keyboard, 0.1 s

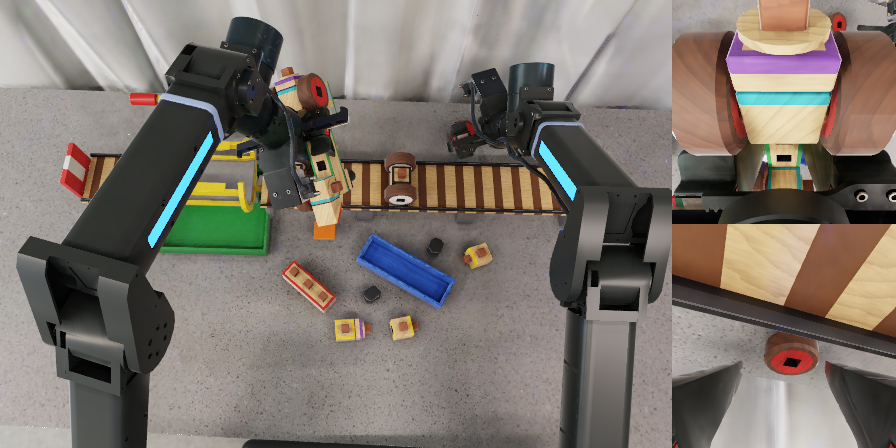R 250 802 454, -15 88 44, -95 -1 -31, 65. L -28 631 329, 51 86 8, 86 -51 -1, 31. Camera 845, -1 94 33, 100 1 0

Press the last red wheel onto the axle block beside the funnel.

R> a2 f4 w3 L> x31
